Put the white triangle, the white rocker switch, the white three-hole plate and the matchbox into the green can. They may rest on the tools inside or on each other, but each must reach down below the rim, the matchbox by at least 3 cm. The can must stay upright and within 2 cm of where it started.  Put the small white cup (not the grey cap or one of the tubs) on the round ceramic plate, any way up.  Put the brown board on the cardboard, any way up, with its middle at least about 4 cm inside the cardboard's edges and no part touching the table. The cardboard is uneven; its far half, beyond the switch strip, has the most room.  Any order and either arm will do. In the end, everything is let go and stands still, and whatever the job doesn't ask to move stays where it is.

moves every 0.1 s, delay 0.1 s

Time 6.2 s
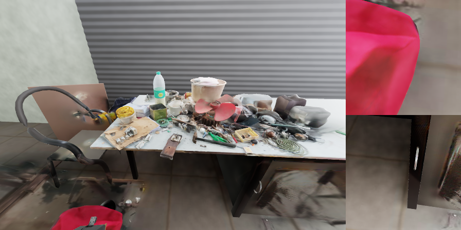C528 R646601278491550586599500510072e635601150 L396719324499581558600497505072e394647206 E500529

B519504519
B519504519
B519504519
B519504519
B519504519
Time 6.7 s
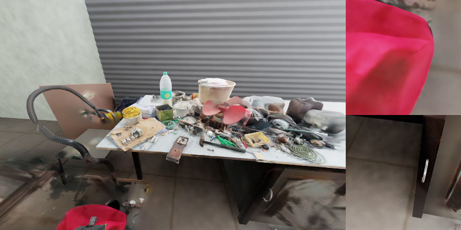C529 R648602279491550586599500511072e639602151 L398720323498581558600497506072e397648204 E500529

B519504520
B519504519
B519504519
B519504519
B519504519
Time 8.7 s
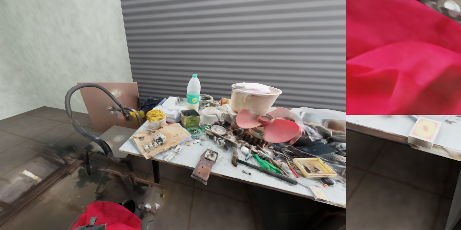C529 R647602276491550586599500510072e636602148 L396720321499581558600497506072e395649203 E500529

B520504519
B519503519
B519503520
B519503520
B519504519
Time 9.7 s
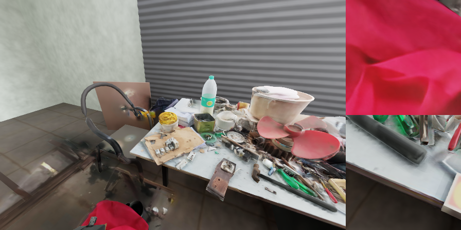C529 R646602278491550586599500510072e635602150 L396720324499581558600497506072e394649205 E500529

B520504520
B520503520
B519503519
B519503519
B519504519
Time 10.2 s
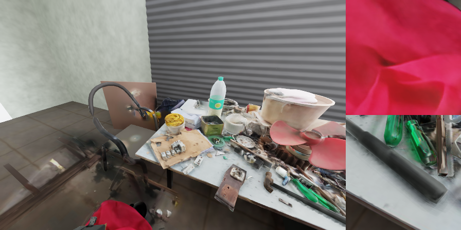C528 R646600277491550586599500510072e635599149 L395718322499581558600497506072e394646204 E500529

B519504519
B520504519
B520504519
B520503519
B519503519
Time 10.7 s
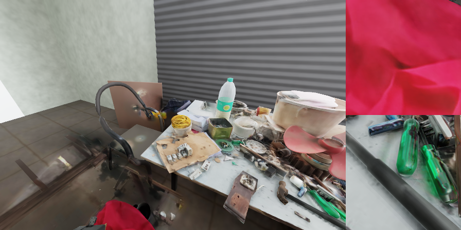C528 R644600277492550586600500510072e632600149 L393718324499581558600497505072e391647205 E500529

B519503519
B519503519
B519504519
B520504519
B520504519
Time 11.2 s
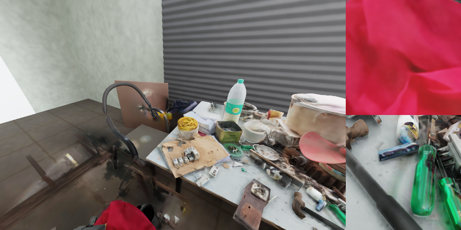C528 R647605279491550586599500510072e636605151 L397723325499581558600497506072e395651206 E500529

B520503519
B520503519
B514502514
B509502509
B505501505
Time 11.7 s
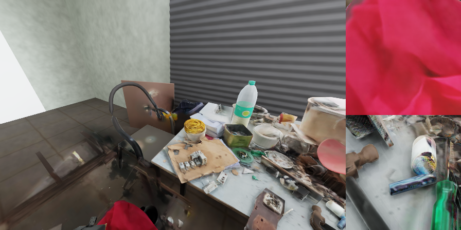C528 R647599279491550586599500511072e636599151 L396717324498581558600497506072e395646205 E500529

hold
hold
hold
hold
E288580
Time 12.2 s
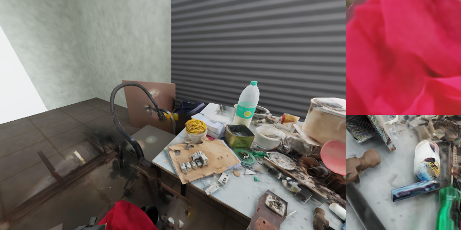C528 R647599279491550586599500510072e636599151 L396717324499581558600497506072e395646205 E496530

E288580
E333534
E404504
E474501
hold
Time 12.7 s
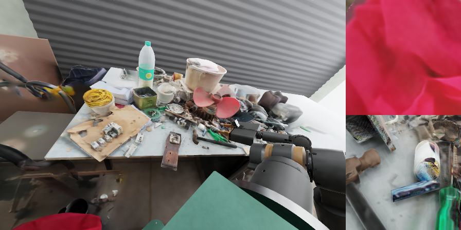C538 R587596361439550561571500571072e659596255 L363714238462581544574497567072e437642145 E458545

hold
R497502499499500499500e501501503
R489507497497498498500e502506514
R481513496496495497500e503512527
R476516497495495495500e504515538
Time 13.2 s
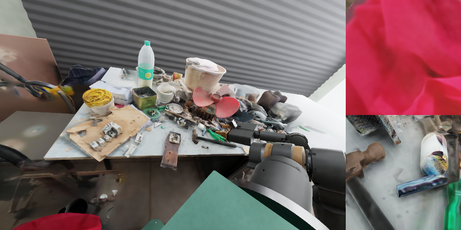C538 R584599360439554558569501572072e660597260 L363714237462581544574497568072e438642145 E458545

R476518498494497493500e504516550
R480517501496498491500e502514555
R486514507498501489500e500510559
R495510513500505489500e499504560
R501502518503508490500e498499555
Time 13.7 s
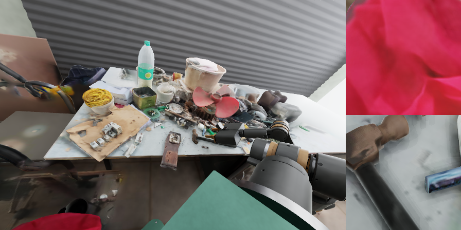C538 R575609362449568552569496572072e661604287 L363714237462581544574497568072e438642145 E458545

R505497520505510491500e498495551
R508493520506510493500e497493542
R508491516505508495500e498493531
R504493509503505497500e499494520
R500497503e500498506
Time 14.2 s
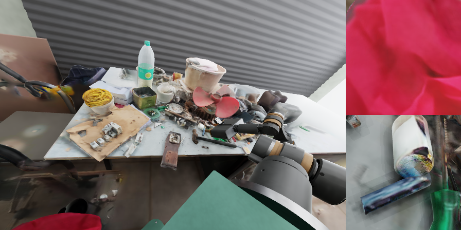C538 R579607371469570564579482558072e660602308 L364714237462581544574497568072e438642145 E458545

hold
hold
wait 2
R498504505501500501495
R496508509501499501495
R496510508500500501491
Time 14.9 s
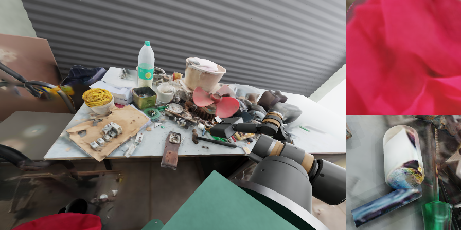C538 R578607374469568566579480558067e660603309 L364714237462581544574497568072e438642145 E458545

R498505505500500500493
R497506505500499500489
R496508508501500501489
R496509509501500501494
R498505505
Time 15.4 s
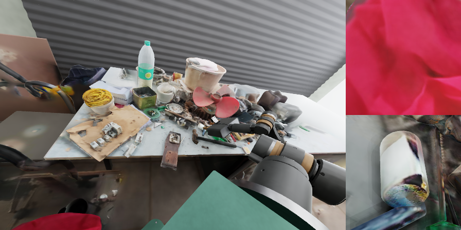C538 R576611377468567567579480558050e658606307 L364714237462581544574497568072e438642145 E458545

R498506505500500500495
R496508509501500500495
R496508508501500500494
R496508507
R496508508
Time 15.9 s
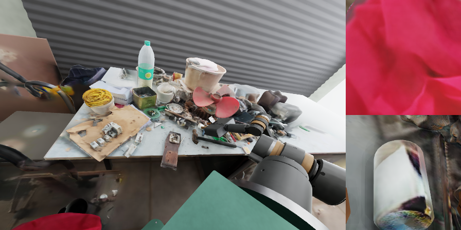C538 R575614381468566568579479558041e656609306 L364714237462581544574497568072e438642145 E458545

R496508508
R495508508
R495508508
R496508508
R498505504499500500495
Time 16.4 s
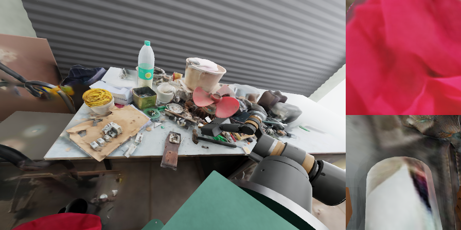C538 R572619385468566568579479558041e654611307 L364714237462581544574497568072e438642145 E458545

R499502501499500500495
R500500501500500500489e497504497
R500500500500500500489e498504496
R500500500500500501489
R500500500500500500489
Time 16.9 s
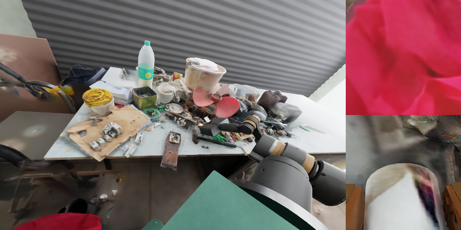C538 R572620386468567567579480558030e652612308 L364714237462581544574497568072e438642145 E458545

R500500500500500500495
R499499500501500500495
R502495497500500500495
R504490495500499500505
R505490493
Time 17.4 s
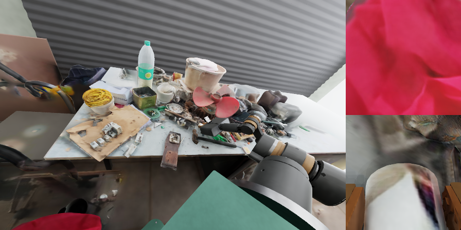C538 R572618386467566567579481558029e653612307 L363714237462581544574497568072e438642145 E458545

R505492491
R506492490
R504495494
R503495494
R504493491
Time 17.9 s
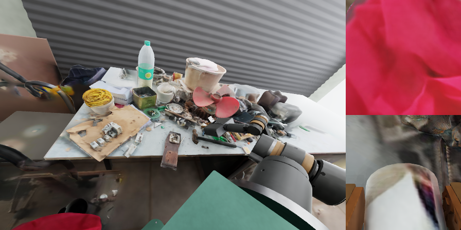C538 R575614381467566567579480558029e655610305 L364714237462581544574497568072e438642145 E458545

R505492490
R503494494
R502494494
R503492491
R504490491
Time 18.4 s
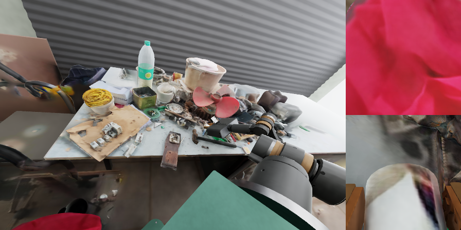C538 R576611377467566567579480558029e657608304 L363714237462581544574497568072e438642145 E458545

R502493495
R502494494
R503492491
R503490491
R502493495
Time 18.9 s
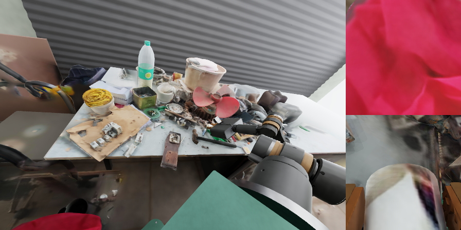C538 R578606372467566567579480558029e658606305 L363714237462581544574497568072e438642145 E458545

R503493494e499500504
R503491491e500499504
R503490491
R502493495
R501498499
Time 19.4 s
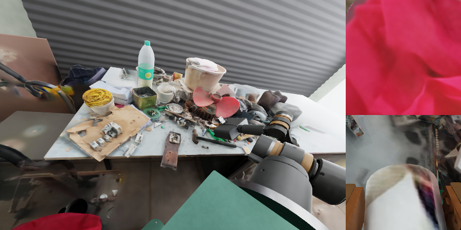C538 R579602368467567567579480558029e660604306 L363714237462581544574497568072e438642145 E458545

hold
hold
hold
R500501500499500500500e502496503
R500502500497499498500e507487507
R500504501494497496500e513474513
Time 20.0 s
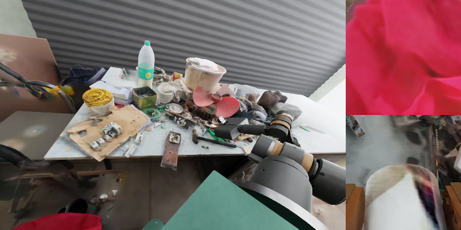C538 R579602368467567566579481559029e661601307 L363714237462581544574497568072e438642145 E458545

R501505503492496495500e517462516
R502506504490497494500e518451520
R503505503487498493500e516439527
R503502503485498492500e511430531
R501498504485500492500e504424533
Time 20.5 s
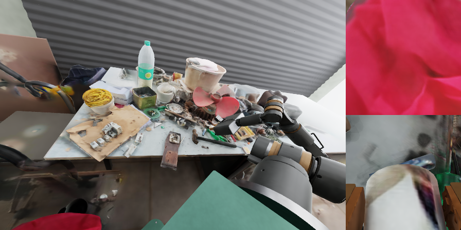C538 R580605368471582549573487567029e668577318 L364714237462581544574497568072e438642145 E458545

R498494506485502492500e494418535
R493490506485504492500e484418536
R487487506486506493500e474421535
R480484508488506494500e465424532
R474486507488507495500e457432530
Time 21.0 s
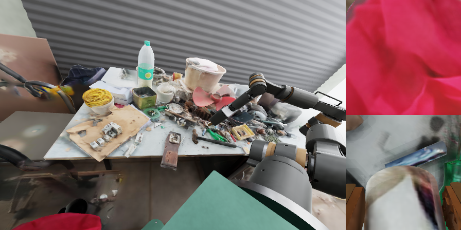C538 R575600371483596523577498564029e662535336 L364714237462581544574497568072e438642145 E458545

R469485507491508496500e454440525
R466486506493508496500e452449522
R466489505494507497500e455460518
R470492503495505499500e461470513
R477494502497504499500e472480507
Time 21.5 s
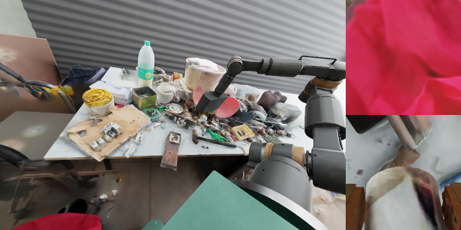C538 R558593373490599509585503552029e639508349 L364714237462581544573497568072e438642144 E458545

R486497501e482488505
R495500500e493496502
R499500500
hold
hold
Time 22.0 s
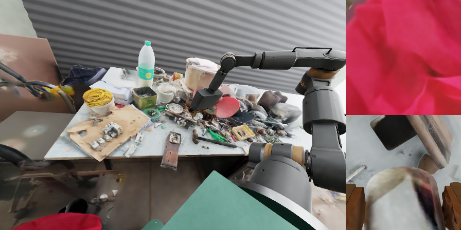C538 R553592374492599508587503550029e631502351 L364714237462581544573497568072e438642144 E458545

hold
R500500503e500500500
R500500509499502499500e495499503
R500501518498504497500e487497507
R500502526498505495500e480496510
R499502532497505494500e474496513
R496502536496505495500e469497515
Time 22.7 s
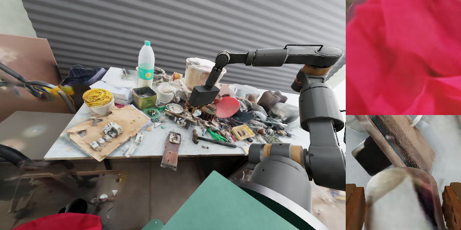C538 R553592383497600505590501544029e625502355 L364714237462581544573497568072e438642144 E458545

R493503538496506495500e465499516
R491504540496507495500e461502518
R488505540496507496500e459505518
R484506537496506496500e457509518
R482507534496505497500e457512518
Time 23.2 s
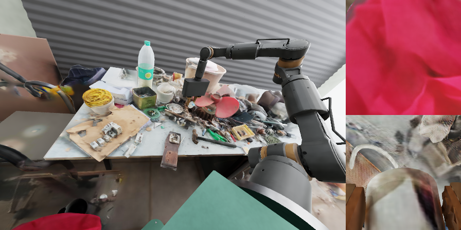C538 R548594404506600496594496533029e606503364 L364714237462581544573497568072e438642144 E458545

R479508530496504499500e460514515
R478509527496503500500e462516514
R479510522497503501500e466517511
R481509517497502501500e471515509
R484508514498501501500e476514507
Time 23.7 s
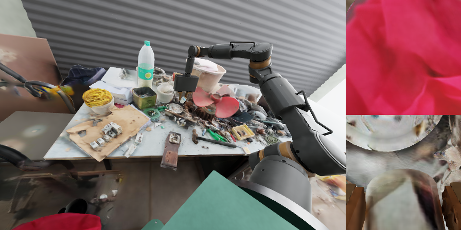C538 R538598418505599488596498527029e587510372 L364714237462581544573497568072e438642144 E458545

R488506510499501501500e483511504
R493503505e491506502
R498501502e497502501
R500501500
hold
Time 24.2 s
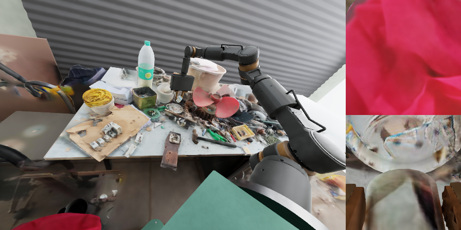C538 R533600422504599486597500526029e579515374 L364714237462581544573497568072e438642144 E458545

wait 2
R500506501499500500500
R500511502498500500500
R500513502498500499500
R499508501
R499509501498500500500
R500512502
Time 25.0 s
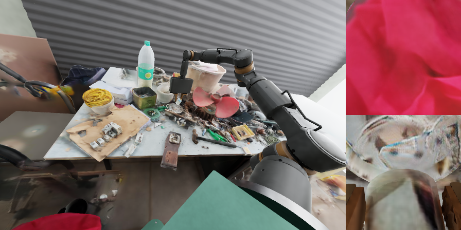C538 R533605423505599483597500526029e577518375 L364714237462581544573497568072e438642144 E458545

R500513502498501500500
R500508501
R500509501499500499500
R500512501498499499500
R500512502
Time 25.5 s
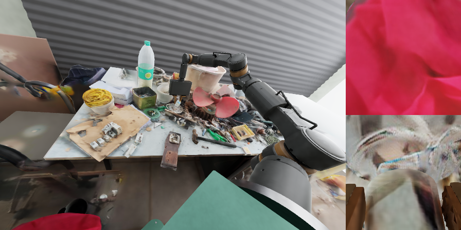C538 R533612424505598480597500526029e574523377 L364714237462581544573497568072e438642144 E458545

R500513501
R499512500
R500507500500500500522
R500502500500500500522
R500500500500500500515
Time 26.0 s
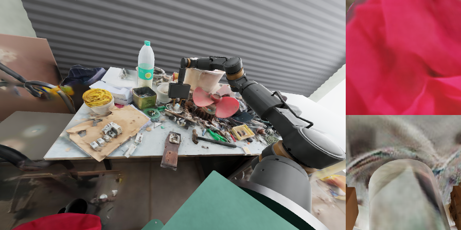C538 R533616424506598479597500526041e573526378 L364714237462581544573497568072e438642144 E458545

hold
hold
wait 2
R500494500
R500488500
R499489500
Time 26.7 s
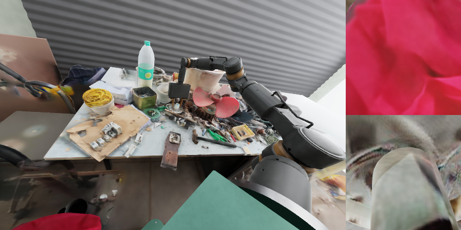C538 R533615424506598479597500526051e573526378 L364714237462581544573497568072e438642144 E458545

R500489500
R500487499
R499489499
R499489499503500501500
R500487499505501501500
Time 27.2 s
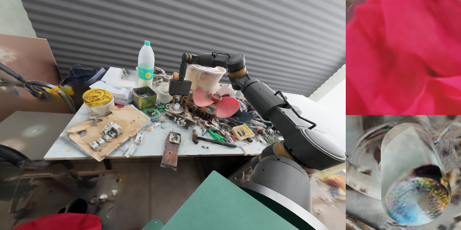C538 R533609423505598480596500526051e574522377 L364714237462581544573497568072e438642144 E458545

R500488498503500501500
R499489498503500501500
R499487498505500502500
R500489498504500501500
R499494499
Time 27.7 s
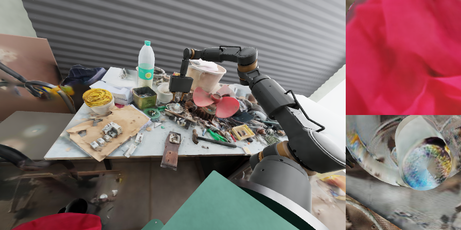C538 R532602422503599488597500526051e579515374 L364714237462581544573497568072e438642144 E458545

hold
hold
hold
R509493493498501501500e513495498
R529475474492504503500e540486494
R547457452486507506500e568481486
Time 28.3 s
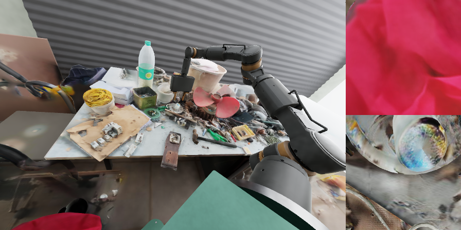C538 R535599419502599485597502525051e585513372 L364714237462581544573497568072e438642144 E458545

R553448441484507508500e582484478
R549454442486505508500e577493476
R531471461491502506500e551499482
R513489486497501503500e521500492
R502498498
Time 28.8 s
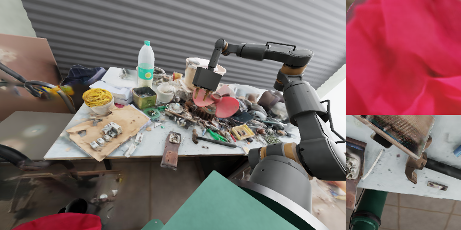C538 R557578394489593464598517513051e617507363 L364714237462581544574497568072e438642144 E458545

hold
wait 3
R505500499e504501499
R522500497500500499500e517504495
R541501492500499497500e531508489
R560503487500499497500e547514481
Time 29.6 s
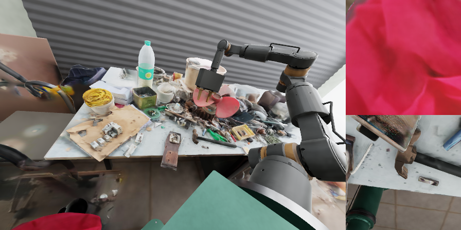C538 R563579392491593463598515514051e623509361 L364714237462581544573497568072e438642144 E458545

R571507482501500497500e557521474
R578512476501500497500e563531467
R580518470501500497500e564540461
R578525467502500497500e560549457
R570530465503500498500e554557454
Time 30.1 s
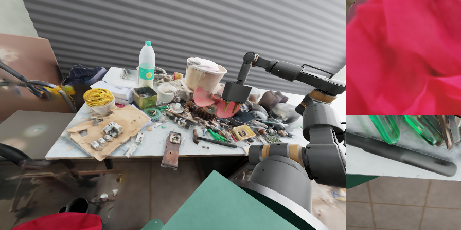C538 R604585379499594466599507516051e652524345 L364714237462581544574497568072e438642145 E458545

R561534464504502498500e544562452
R548536466504502499500e533566454
R537536469505502499500e523565458
R527534472504503499500e514559463
R518529477503503500500e506549471
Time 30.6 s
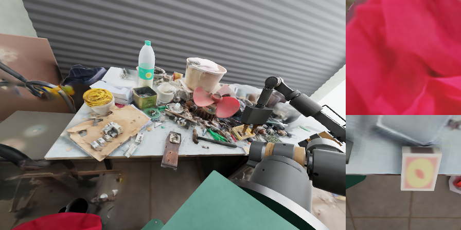C538 R633603361504596472599500514051e672555322 L364714237462581544574497568072e438642145 E458545

R511522483502503501500e502537478
R504512491e500521488
R501505497e500508496
hold
hold
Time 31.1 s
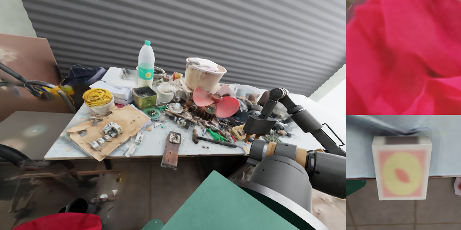C538 R637611355502597475599500510051e673570313 L364714237462581544574497568072e438642145 E458545

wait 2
R500504496
R500509492501500499500
R500510492
R500510491
R500511491
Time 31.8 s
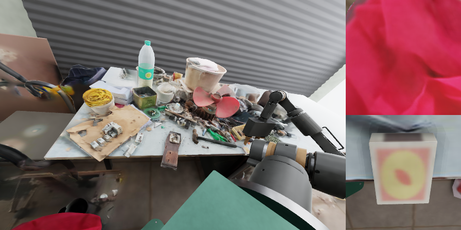C538 R637614352503597476599499511051e673573310 L364714237462581544574497568072e438642145 E458545

R500510492500499500500
R500510494
R500511496
R500511498
R500510499
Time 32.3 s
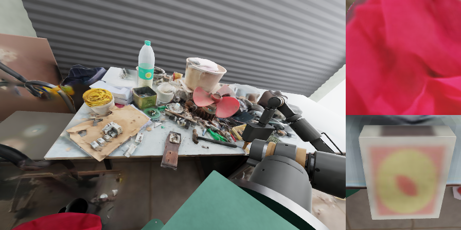C538 R637620349504597476599499511051e673577306 L364714237462581544574497568072e438642145 E458545

R500509499
R500509500
R500505500500500500495
R500501500500500500495
R500500500500500500495
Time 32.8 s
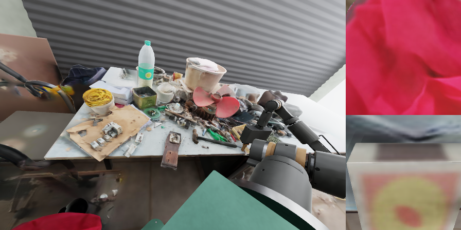C538 R637624349504597476599499512047e672579305 L364714237462581544574497568072e438642145 E458545

R500500500500500500495
R500500500500500500495
R500500500500500500495
R500500500500500500495
R500500500500500500495
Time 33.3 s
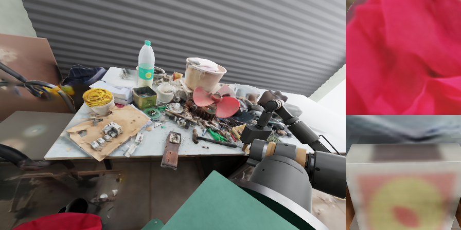C538 R637624349504597476599499512037e672579305 L364714237462581544574497568072e438642145 E458545

R500500500500500500495
R500500500500500500495
R500500500500500500495
R500501500500500500495
R500500500500500500495
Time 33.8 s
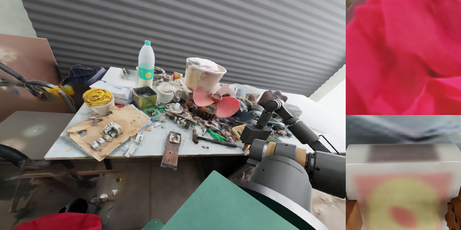C538 R637624349504597476599499512030e672579305 L364714237462581544574497568072e438642145 E458545

R500500500500500500495
R500500500500500500495
R500494500500500500509
R500488500
R500486500
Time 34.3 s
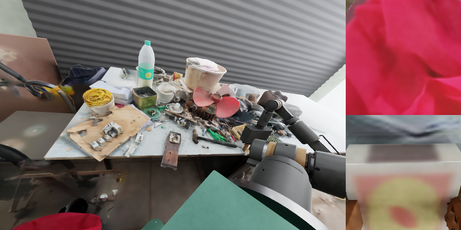C538 R637623349503597476599499511030e673578305 L364714237462581544574497568072e438642145 E458545

R500490500
R500491500
R500488500
R500486501
R500490501
